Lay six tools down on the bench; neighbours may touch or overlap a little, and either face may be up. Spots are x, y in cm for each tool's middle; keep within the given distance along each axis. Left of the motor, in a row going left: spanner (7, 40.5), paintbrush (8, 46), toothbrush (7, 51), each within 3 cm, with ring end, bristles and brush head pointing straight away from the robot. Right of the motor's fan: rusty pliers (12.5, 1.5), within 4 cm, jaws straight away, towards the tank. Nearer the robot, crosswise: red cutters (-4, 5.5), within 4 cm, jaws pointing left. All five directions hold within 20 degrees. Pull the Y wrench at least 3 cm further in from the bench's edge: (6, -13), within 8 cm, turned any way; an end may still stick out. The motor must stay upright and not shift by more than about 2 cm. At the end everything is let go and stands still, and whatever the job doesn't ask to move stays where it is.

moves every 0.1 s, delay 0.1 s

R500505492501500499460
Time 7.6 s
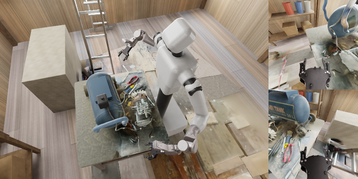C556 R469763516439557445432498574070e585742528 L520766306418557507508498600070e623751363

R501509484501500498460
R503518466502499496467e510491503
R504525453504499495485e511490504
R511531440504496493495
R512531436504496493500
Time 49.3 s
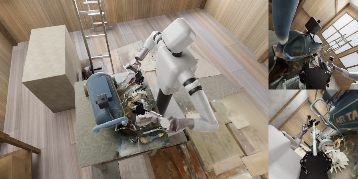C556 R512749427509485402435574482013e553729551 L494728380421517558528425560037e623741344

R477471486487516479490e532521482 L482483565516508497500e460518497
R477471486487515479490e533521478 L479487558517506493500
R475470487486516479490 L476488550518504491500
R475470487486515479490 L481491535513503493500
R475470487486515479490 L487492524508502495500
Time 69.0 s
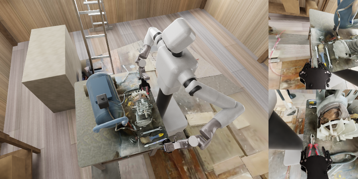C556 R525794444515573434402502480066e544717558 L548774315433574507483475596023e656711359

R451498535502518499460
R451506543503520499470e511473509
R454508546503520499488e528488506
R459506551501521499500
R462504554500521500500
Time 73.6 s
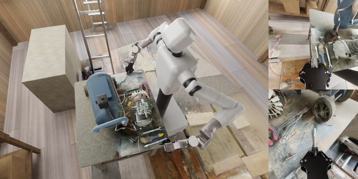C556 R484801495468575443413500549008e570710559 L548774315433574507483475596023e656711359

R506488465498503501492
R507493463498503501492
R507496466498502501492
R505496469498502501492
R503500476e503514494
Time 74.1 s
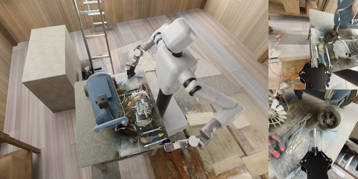C556 R488800481465575444416501554008e572713557 L548774315433574507483475596023e656711359

R501501479498501502492e502514494
R497502487
R496503493
R497502497500500501514
R497499498500500501513
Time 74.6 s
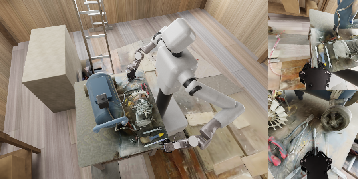C556 R488803476464575444417500555009e572717555 L548774315433574507483475596023e656711359

R498497498499500501511
R498496498
R498497498
R498497498
R499498499
R499498499
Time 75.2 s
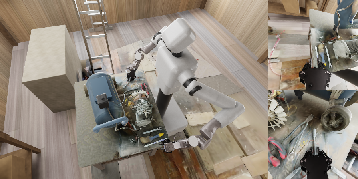C556 R488802476463574444417500555020e572717555 L548774315433574507483475596023e656711359

hold
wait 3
R500493500
R501487500
R496477507498498499500
R492469514496496498500
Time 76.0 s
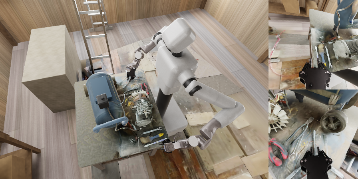C556 R488796476465573441416503554020e572715556 L548774315433574507483475596023e656711359

R481465528494494499500
R476465536492492498500
R474472541494493498500
R476475537495494499500
R484483526496496499500
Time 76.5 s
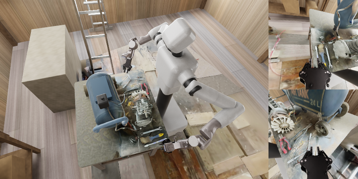C556 R479780490477565428410513541020e569710559 L548774315433574507483475596023e656711359

R488488518498498500500
R494495509
R496499504
hold
hold
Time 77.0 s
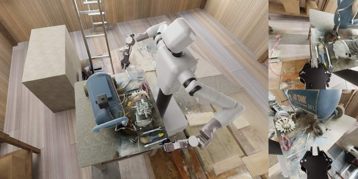C556 R476777495478564426409514539020e566709560 L548774315433574507483475596023e656711359

hold
hold
hold
hold
hold
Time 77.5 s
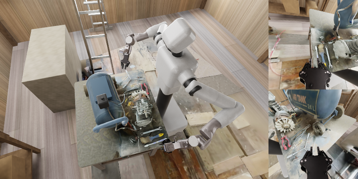C556 R476777495478564426409514539020e566709560 L548774315433574507483475596023e656711359

hold
hold
hold
hold
hold
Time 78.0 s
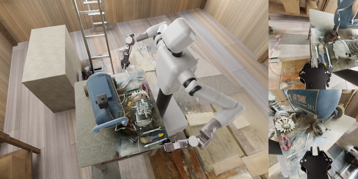C556 R476777495478564426409514539020e566709560 L548774315433574507483475596023e656711359

done
